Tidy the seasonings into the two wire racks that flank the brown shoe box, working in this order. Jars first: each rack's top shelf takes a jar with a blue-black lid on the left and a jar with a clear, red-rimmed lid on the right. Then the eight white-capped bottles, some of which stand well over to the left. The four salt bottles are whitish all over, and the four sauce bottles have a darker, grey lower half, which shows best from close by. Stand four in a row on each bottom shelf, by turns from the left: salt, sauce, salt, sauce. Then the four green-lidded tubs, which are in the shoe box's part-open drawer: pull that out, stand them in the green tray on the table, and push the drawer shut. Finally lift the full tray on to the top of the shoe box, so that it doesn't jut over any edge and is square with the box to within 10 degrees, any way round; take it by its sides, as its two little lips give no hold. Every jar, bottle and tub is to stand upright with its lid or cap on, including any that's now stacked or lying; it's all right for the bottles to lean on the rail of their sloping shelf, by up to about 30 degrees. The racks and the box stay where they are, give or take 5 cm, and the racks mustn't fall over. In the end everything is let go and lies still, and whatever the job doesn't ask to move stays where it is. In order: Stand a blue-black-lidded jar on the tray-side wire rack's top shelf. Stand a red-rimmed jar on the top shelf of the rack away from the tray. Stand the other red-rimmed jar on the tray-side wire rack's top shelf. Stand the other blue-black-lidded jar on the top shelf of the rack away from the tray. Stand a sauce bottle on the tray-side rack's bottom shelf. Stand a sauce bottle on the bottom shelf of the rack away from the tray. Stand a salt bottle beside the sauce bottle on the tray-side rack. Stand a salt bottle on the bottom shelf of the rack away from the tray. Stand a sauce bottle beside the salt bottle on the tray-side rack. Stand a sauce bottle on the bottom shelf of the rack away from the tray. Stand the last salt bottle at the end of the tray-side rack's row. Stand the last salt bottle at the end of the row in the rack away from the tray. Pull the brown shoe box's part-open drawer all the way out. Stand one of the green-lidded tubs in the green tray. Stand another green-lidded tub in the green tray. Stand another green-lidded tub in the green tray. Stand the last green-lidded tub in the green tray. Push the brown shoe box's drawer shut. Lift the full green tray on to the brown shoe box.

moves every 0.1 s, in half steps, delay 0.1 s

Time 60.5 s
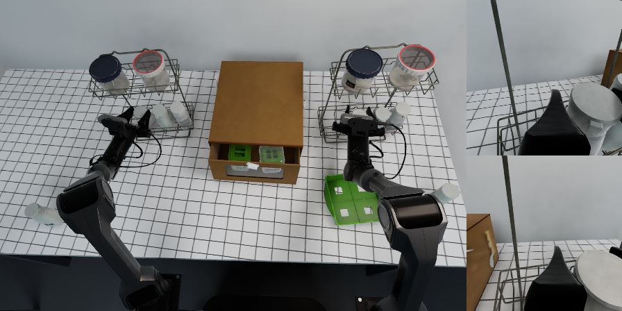C563 R581695386520507598598501480053 L408694395529507596596501471053

R500506498 L500510500
R500508498 L500510500
R500508498 L500508500
R495500478 L494498480
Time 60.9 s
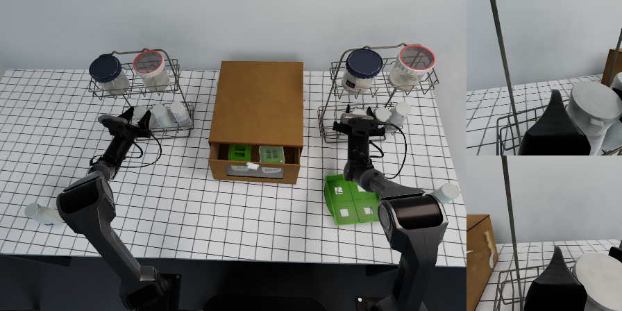C563 R581694385520507598598501480053 L408695395529508595596501471053

R491492459 L488490462
R490484436 L479480442498498500500
R493476424500502500500 L473466430500496500500
R518476399498514501500 L461462413500488502500
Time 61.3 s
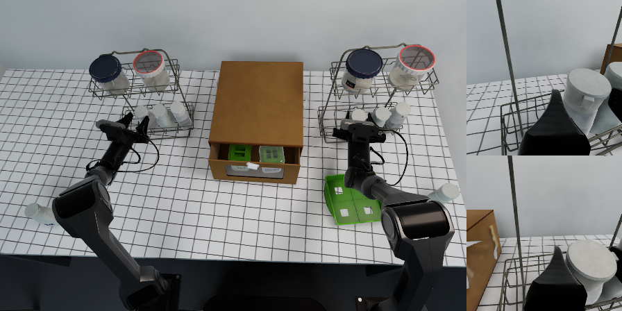C563 R580693376520510598598500480053 L405695387528511596596501472053

R539482378495524503500 L452466400498480501500
R568496362493534504500 L429478384493464503500
R588506354490542506500 L411486372489450504500
R602514356488548505500 L395498368485438503500
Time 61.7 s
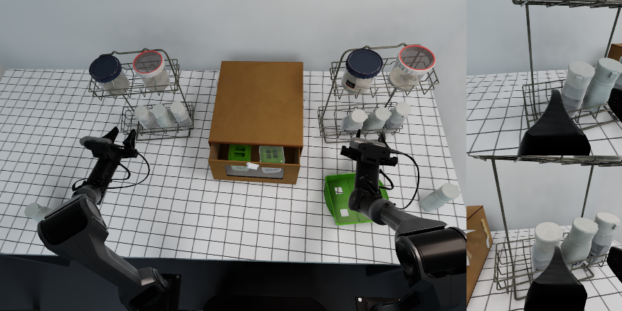C563 R588692354534516593594501465053 L395692369512515598599500488053

R610518355488552507500 L386506366483430502500
R612522358488554507500 L383512368484426500500
R614522358488556507500 L382514365484424498500
R605520371490552506517 L382516363484422496517
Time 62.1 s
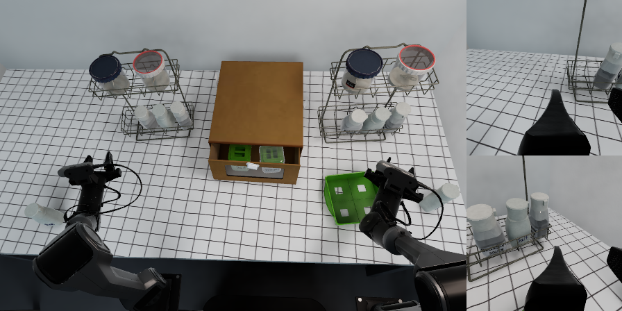C563 R604696331557526578580502440053 L377694347473525593596502527053

R596518383491548504517 L383516359487422495517
R575512409493538503508 L388514358490422491509
R558508427496532501500 L391514359492424490500
R535504457498520500500 L405512373494432490500
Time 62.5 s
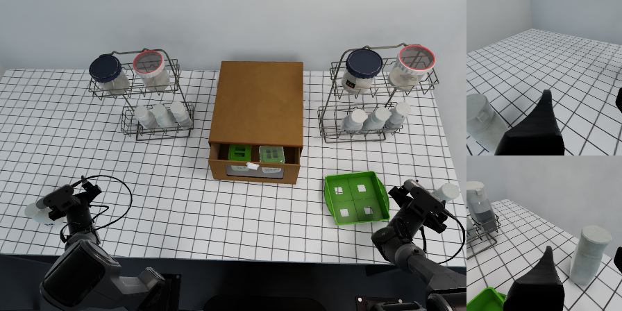C563 R617698314572531562565502424069 L358697325438532572576502565069

R520500478499510498500 L418510384496440491500
R512496491501506496500 L440506408498452491500
R510496494 L455502428499464494500
R510496494 L473496457500478498500
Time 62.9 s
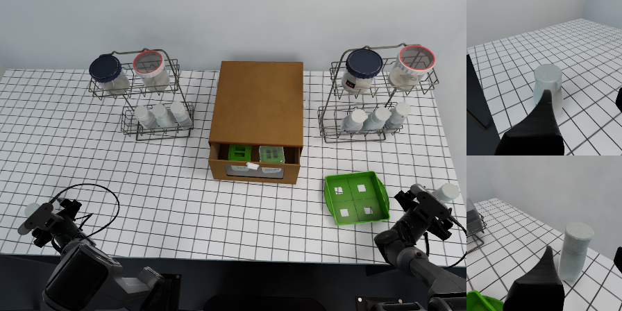C563 R618698312574532559562501421070 L347700309422538550555501584069

R509498496 L484490480502488500500
R507500496 L492488492
R505500497 L495488497
R502502499 L496488499
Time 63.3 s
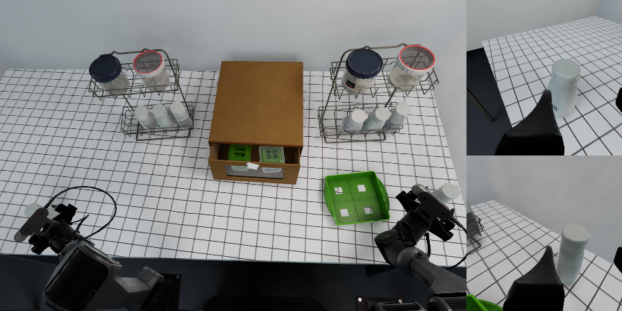C563 R619698312576530558561501421070 L346700306421539547551501586069

L496488499
L496488499
L498492500
L498496500
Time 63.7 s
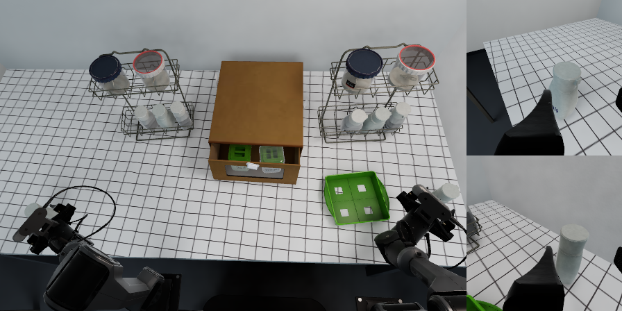C563 R620698311576530558560501420070 L345699306420538546550501586069

hold
hold
R516510510 L482510508
R533520516 L465520516
R545526527 L449530525
